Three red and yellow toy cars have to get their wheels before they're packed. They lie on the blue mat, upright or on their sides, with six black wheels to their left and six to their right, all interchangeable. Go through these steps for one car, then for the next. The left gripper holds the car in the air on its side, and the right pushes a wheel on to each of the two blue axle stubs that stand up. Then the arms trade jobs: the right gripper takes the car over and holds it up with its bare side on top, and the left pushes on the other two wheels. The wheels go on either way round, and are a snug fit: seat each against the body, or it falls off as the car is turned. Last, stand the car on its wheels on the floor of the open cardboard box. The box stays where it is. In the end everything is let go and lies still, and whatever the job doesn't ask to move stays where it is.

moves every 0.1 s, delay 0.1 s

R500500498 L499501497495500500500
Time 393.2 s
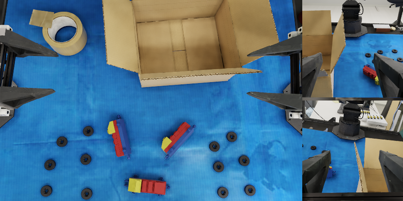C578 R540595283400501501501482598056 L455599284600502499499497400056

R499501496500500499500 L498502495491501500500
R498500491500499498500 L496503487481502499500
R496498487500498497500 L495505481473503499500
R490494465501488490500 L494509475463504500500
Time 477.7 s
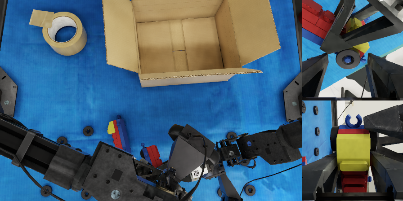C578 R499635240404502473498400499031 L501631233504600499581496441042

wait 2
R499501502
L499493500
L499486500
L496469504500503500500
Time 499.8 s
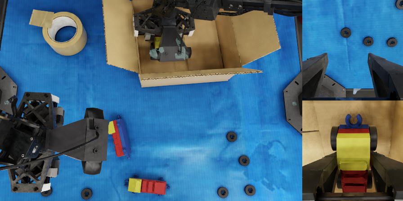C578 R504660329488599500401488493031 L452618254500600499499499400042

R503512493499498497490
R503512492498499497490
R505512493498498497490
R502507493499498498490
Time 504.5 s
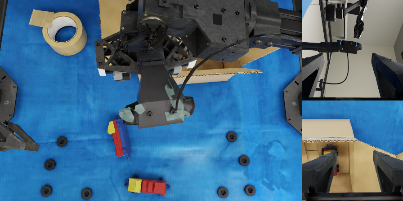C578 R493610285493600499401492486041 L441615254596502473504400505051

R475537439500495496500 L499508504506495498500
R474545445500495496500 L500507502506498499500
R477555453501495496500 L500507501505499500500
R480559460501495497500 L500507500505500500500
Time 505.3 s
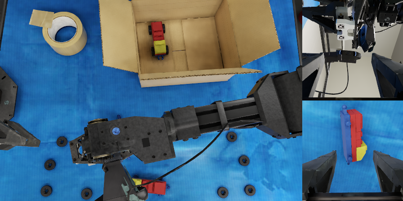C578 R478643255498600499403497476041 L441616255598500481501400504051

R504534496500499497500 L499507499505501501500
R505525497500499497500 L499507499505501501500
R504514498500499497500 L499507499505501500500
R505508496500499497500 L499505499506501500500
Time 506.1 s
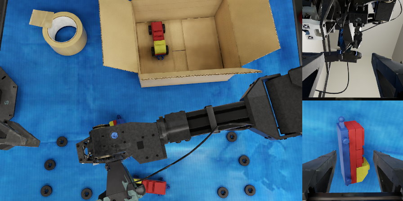C578 R478655255499600499403499476041 L441616255598501480502400504051

R503500496 L500506499505500500500
R503501497 L500506499506501500500
R502500497 L500506499505501500500
R502501497 L500507499505500500500
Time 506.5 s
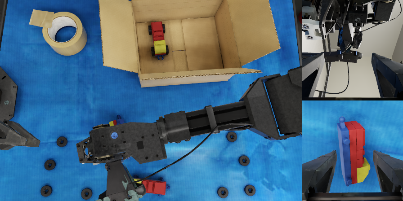C578 R478655255500600499403500476041 L441616255598501480502400504051

R502500497 L500505499505500500500
R502500496 L500506500505500500500
R502500497 L499506499505501500500
R502500497 L499505498505501500500
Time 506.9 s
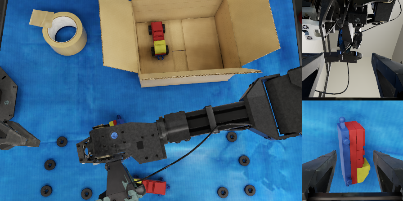C578 R478655255500600499403500476041 L441616255598501481502400504051

R502500496 L499506498505501500500
R502500497 L500505499505501500500
R502501496 L500506500505501500500
R502500496 L500506499505501500500
R502499496 L500506500505500500500
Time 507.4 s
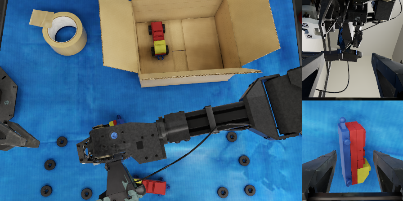C578 R478655255500600499403500476041 L441616255598501480502400504051

R502500496 L500505501505500500500
R502500496 L500505500505500500500
R502500497 L500506500505500500500
R502500497 L500506500506500500500
R501499498 L500506499505500500500
L500506500505500500500
L500506499505500500500
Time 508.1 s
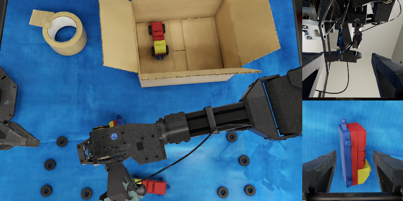C578 R479655255501600499403500475041 L441616255598501480502400504051

R501500498 L500506500505500500500
L500506499505501500500
R500500498 L500506499505501500500
L500506499505501500500
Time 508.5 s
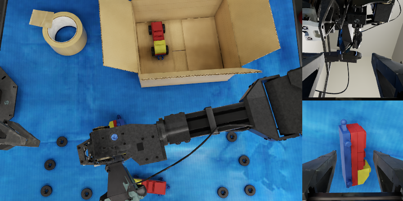C578 R479655254501600499403501475041 L441616255598501480501400504051

L500505499505500500500
L500506499505500500500
R499499500500500502515 L500505500505500500500
R501501501500500502515 L500506500505501500500
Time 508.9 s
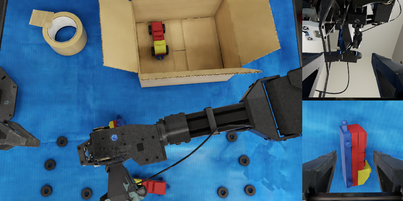C578 R479655254501600499403501475044 L441616255598501480501400504051

R501507502500501503508 L500506499505501500500
R502512503 L500506499505500500500
R501515502501500502500 L500506500505500500500
R502520502 L500505500505500500500
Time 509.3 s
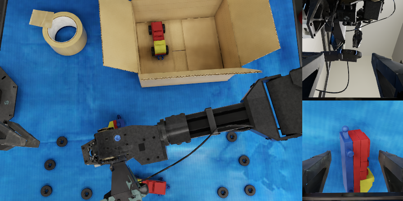C578 R480661254500600499403500475055 L441616255598501480501400504051

R501515502 L500506500505500500500
R501512502 L500506500505500500500
R501505502 L500505499505501500500
R502504502 L500506499505500500500
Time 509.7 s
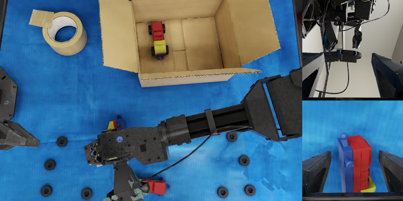C578 R479665254498600500403498475055 L441616255598501480501400504051

R502505503 L500505499505500500500
R502504503 L500506499505500500500
R502503503 L500505499505501500500
R502503502 L499505499505501500500
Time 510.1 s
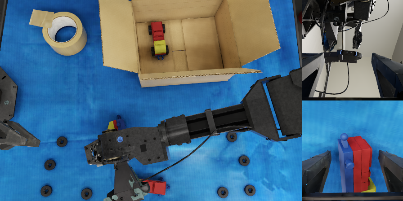C578 R480665254498600500403498475055 L441616255598501481501400504051

R501503502 L500504498504501500500
R502504502 L500505499505501500500
R501502502 L499505498505501500500
R501502501 L500505499505500500500
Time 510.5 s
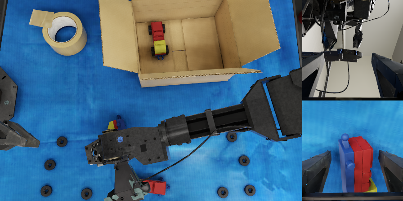C578 R480666254499600500403499475055 L441616255598501480502400504051

R501501502 L500506500505500500500
R501501502 L500505500505501500500
R501502502 L500505499505501499500
R501502502 L500505499505500499500
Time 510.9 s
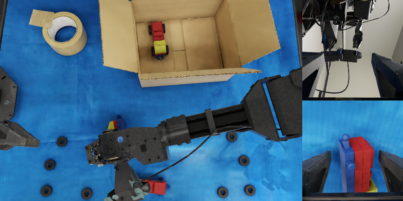C578 R480666254499600500403499475055 L441616255598501480502400504051

R501502501 L500506500505500500500
R500500501 L500506500506500500500
R501502502 L500506499505500500500
R500501502 L500506500505500500500
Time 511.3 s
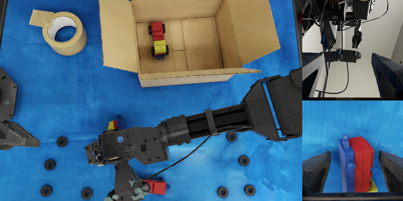C578 R480666254499600500403499475055 L441616255598500480501400504051

L500506499505501500500
R501501502 L500506499505501500500
R500502502 L500506499505501500500
R500501502 L500506500505500500500
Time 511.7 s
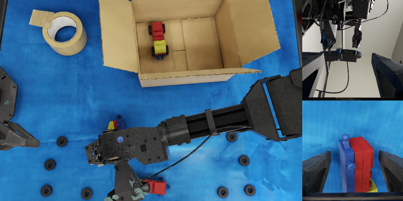C578 R480666254499600500403499475055 L441616255598500480501400504051

L500505500505500500500
L500506501505500500500
R501501502 L500506501505500500500
R500500503 L500505500505500500500
R500500501500500499460 L500506500505500500500
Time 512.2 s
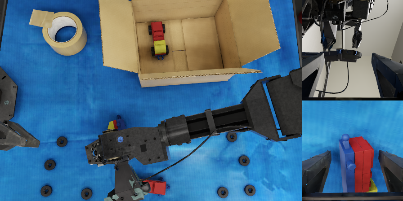C578 R480666254499600500403499474055 L441616255598500480501400504051

R501502502500500499460 L500505500505500500500
R500501501500500500473 L500505499505501500500
R499500502500501500488 L500506500505500500500
R499499501500500500488 L500505499505500500500
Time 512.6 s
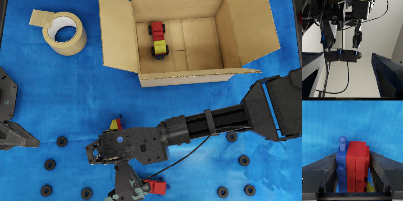C578 R480666254500600500403500474028 L441616255598501480501400504051

R499499501500500500488 L500505500505500500500
L499506499505501500500
R499499501 L500505499505501500500
L500505499505501500500
R498500501 L500505499505501500500
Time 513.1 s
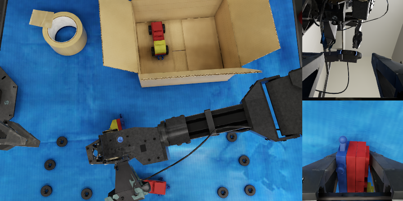C578 R480666254500600500403500474028 L441616255598501480502400504051

R498492501 L500505500505500500500
R498484500 L500505500506500499500
R501464498500500502490 L506507500506500500500
R503447495499500504490 L511509498506500500500
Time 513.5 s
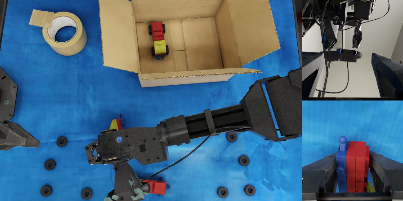C578 R481665255501600500403501474028 L441616255598501480502400504051

R513431482496497510490 L529514496505499500500
R523425469495495515490 L542518493505500500500
R532436462495494517490 L559523492506500501500
R535449460495494516490 L568526488506501501500
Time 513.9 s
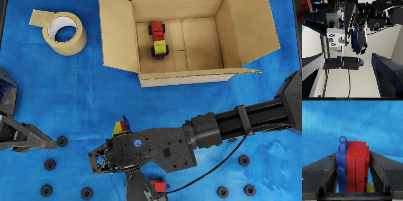C578 R486645249491600497405491470028 L451619254598500481501400504051

R531465468496495512490 L567526488505502501500
R525471475496497510490 L563522488503502500500
R517478484497498508490 L551519489503502500500
R512485490499499506490 L542515492
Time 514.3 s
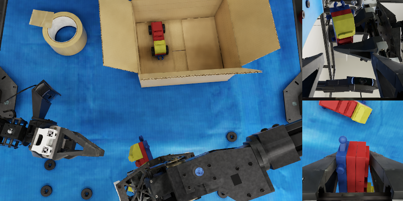C578 R497633237478597491410476465028 L474626250598501481501400501051

R506491496499500503490 L529510495
R502494499 L520507497
R501497501 L510507499
R500498501 L505504500
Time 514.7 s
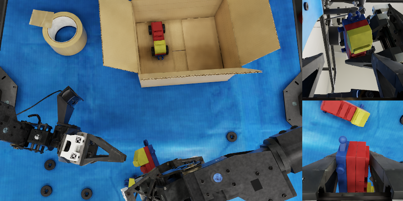C578 R499631235475596490411473463028 L484628248598501480501400501051

R500495501 L502504502
R500496500 L501504502
R500496500 L501504502
R500496501 L500505502
R500497500 L501504502
R500497500 L501503502
R499496501 L500504502
R500496501 L501503501
R500495500 L501503502
R500496500 L501503502
R500496500 L501504502
R500496501 L500503501
R500496501 L500503501
R500496500 L501502502
R500496501 L501503502
R500497501 L501502502
R499496500 L500504502
R500496502 L501503502
R500496501 L500503501
R500497500 L500503501
R500496501 L501503502
R500496501 L501502502
R500496501 L501503502
R500496500 L503497500500500502500
R500496501 L506491500498500504500
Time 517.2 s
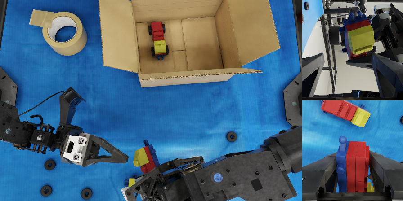C578 R499631235475596490411473463028 L485629247598501480502400501051

R500495500 L511484498495500511500
R500496501 L514482496494501517500
R500496501 L519487494494501519500
R500494501 L523493494494500519500
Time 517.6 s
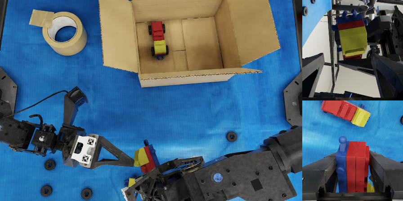C578 R499631235475596490411473463028 L488625245596515478517402507051

R499496500 L523503495497500514500
R500497501 L521510497499500510500
R500496501 L516510498500500505500
R500496500 L511508499
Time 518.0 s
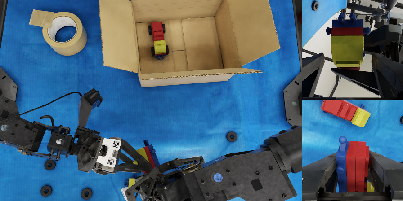C578 R499631235475596490411473463028 L495625243593529476533406512051

R499496500 L507504500
R500496501 L504503502
R500496501 L503502502
R500497501 L503502501
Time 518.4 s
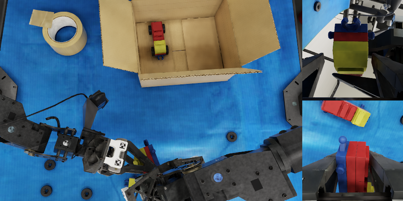C578 R499631235475596490411473463028 L497626242592531476534407512051

R500496500 L503503502
R500496501 L502502502
R500497500 L502502502
R500496501 L502502502
R499496501 L503501502
R500496501 L503501502
R500496501 L502500503
R499496501 L501500502
